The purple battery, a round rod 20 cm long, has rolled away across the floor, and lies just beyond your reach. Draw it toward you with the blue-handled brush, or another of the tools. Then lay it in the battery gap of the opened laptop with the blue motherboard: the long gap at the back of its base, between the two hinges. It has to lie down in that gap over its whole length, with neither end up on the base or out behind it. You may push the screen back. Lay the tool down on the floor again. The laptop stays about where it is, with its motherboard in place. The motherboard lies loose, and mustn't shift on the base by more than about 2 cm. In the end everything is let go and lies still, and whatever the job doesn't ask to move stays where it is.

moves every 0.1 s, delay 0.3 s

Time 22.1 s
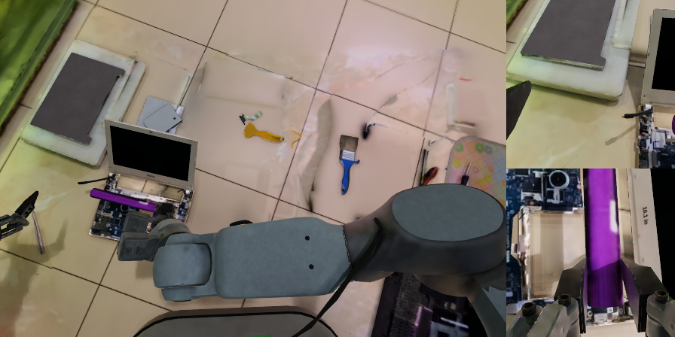C579 R450672253458585533523475594025e563572240 L386642265510558581599501487101e400566122

hold
hold
hold
hold
hold
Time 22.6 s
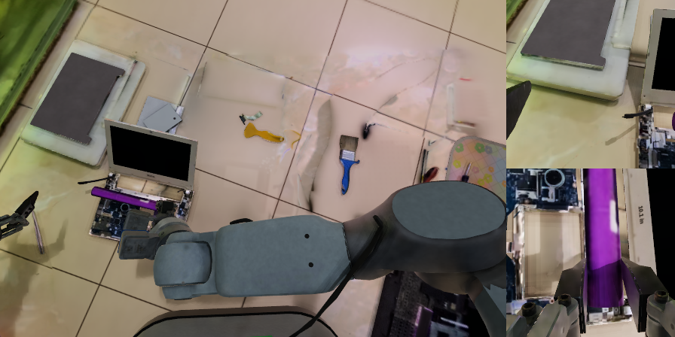C579 R450672254458584534523474594025e563571241 L386642265510558581599501487101e400566122

R501508506501500502490
R502517512501500503490
R508530519500500503490
R509536523501500503490
R510537522501500502490
R507534516500500502490
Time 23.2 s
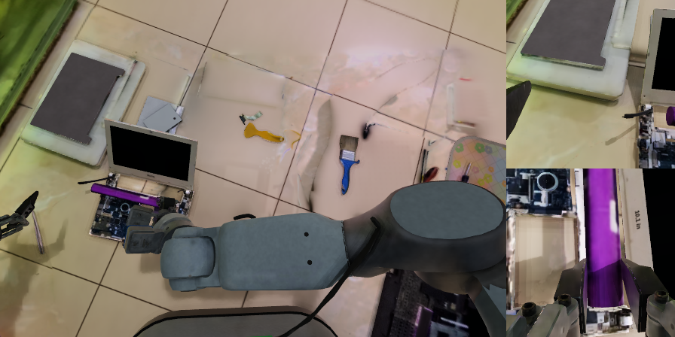C579 R449676257454582534523474594025e563572241 L386642265510558581599501487101e400566122

R505527509
R505522504
R504515499e502513487
R506510498e507512487
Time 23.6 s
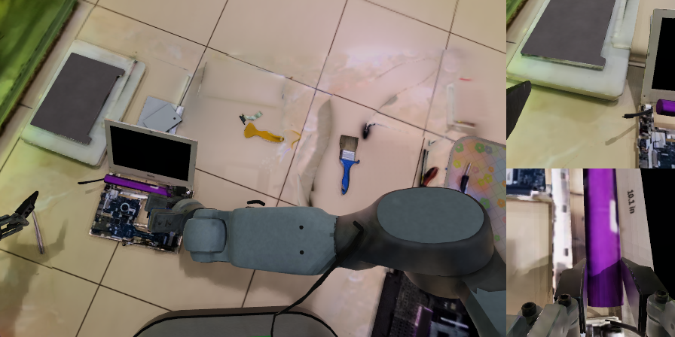C579 R452688265450580535524474594025e561574239 L386642265510558581599501487101e400566122

R507508497498501495490
R504507498498501490490
R497501499499500495490
R498499501
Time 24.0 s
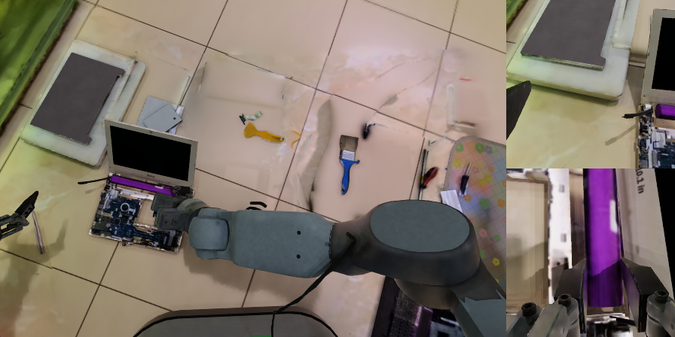C579 R454694265452581535523473594025e561578235 L386642265510558581599501487101e400566122

R503501501
R502501501
R502501500
hold
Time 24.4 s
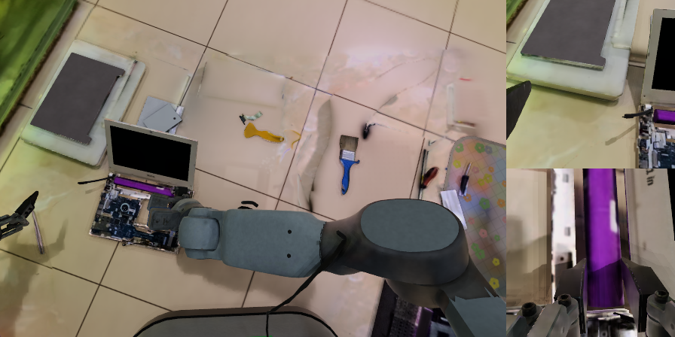C579 R453695264457584534521473594025e558577236 L386642265510558581599501487101e400566122

hold
hold
hold
R500500500499500500514
R500500500499500500509
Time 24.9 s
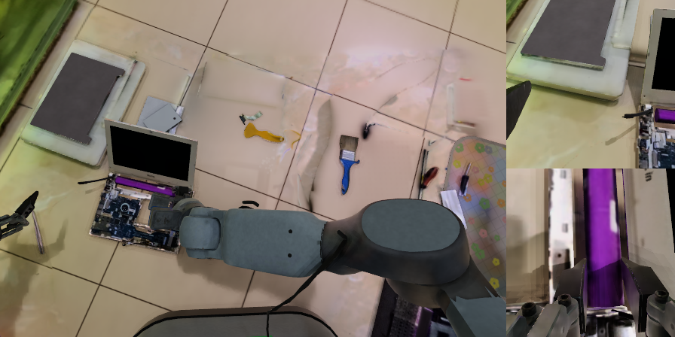C579 R454695265457584534522473594025e558577236 L386642265510558581599501487101e400566122

R500499501500500500507
hold
R500492498
R500484497
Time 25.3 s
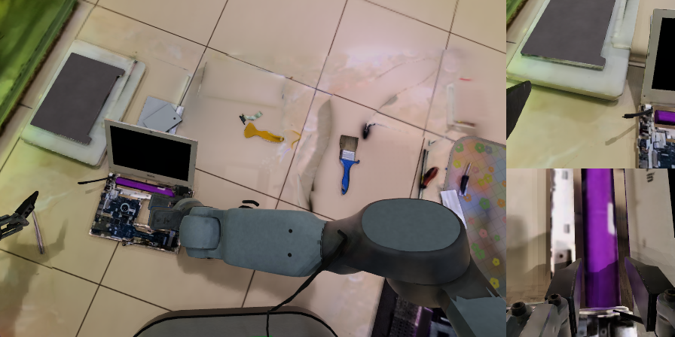C579 R454695264457584533521474594033e558577236 L386642265510558581599501487101e400566122

R492465493500500500513
R486451489500500500513
R474437484500499502533
R471431482499499502527
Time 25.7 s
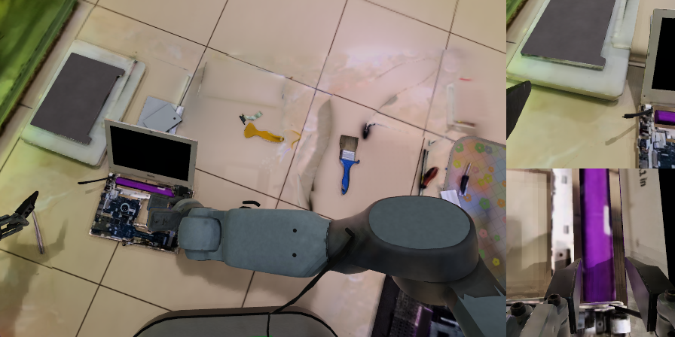C579 R454690264458584534522473594035e560576237 L386642265510558581599501487101e400566122

R470430482499499502540
R470430484500499501527e471450538
R477448488502497500525e473457530
R484465493502497501513
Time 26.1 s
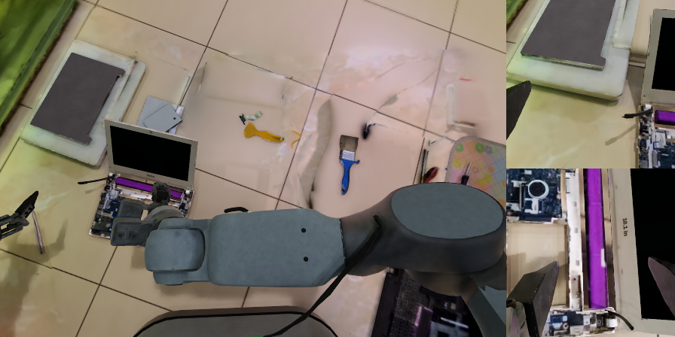C579 R446667259459585533523474594071e561570242 L386642265510558581599501487101e400566122

R496488495500499500507
R497495498e495493504
Re496494503
hold
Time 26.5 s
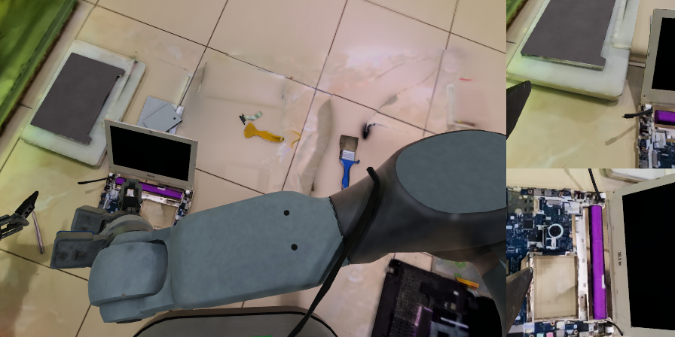C579 R439648255458584533522474594100e554557252 L386642265510558581599501487101e400566122

R499500498
R499500498
hold
hold
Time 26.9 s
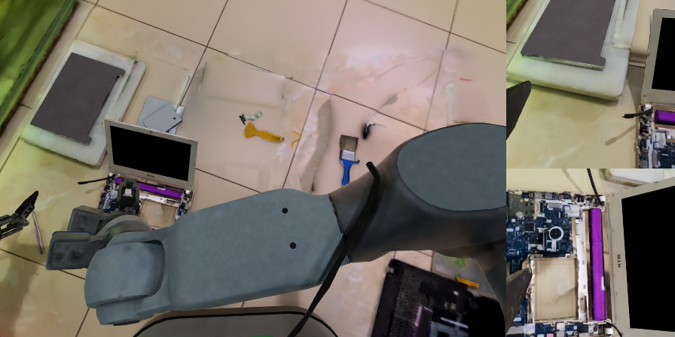C579 R438647255458584533522474594101e553556252 L386642265510558581599501487101e400566122

hold
hold
hold
hold
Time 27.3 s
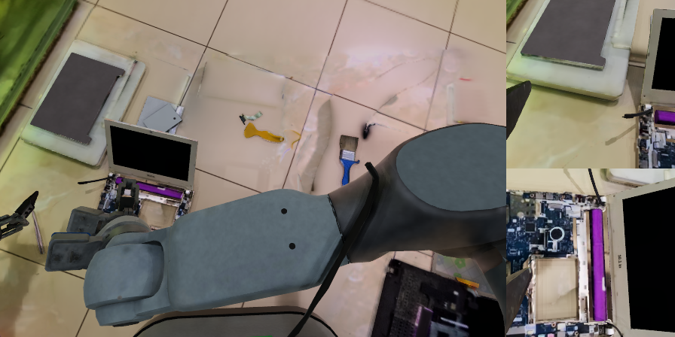C579 R438647255457584533522474594101e553556252 L386642265510558581599501487101e400566122

hold
hold
hold
hold
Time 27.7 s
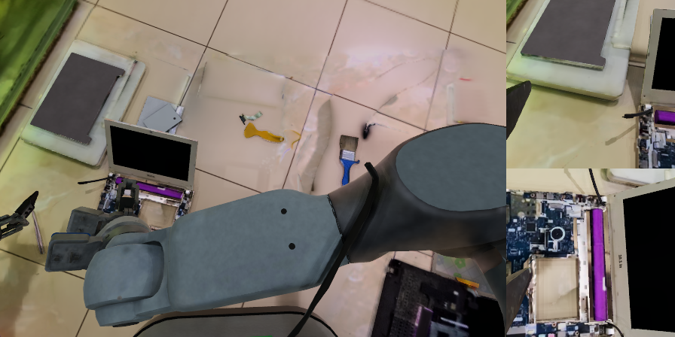C579 R438647255457584533521474594101e553556252 L386642265510558581599501487101e400566122

hold
hold
hold
hold
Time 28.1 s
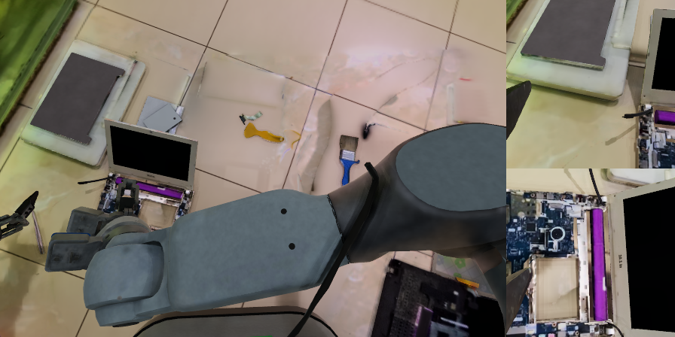C579 R438647255457584533521474594101e553556252 L386642265510558581599501487101e400566122

done
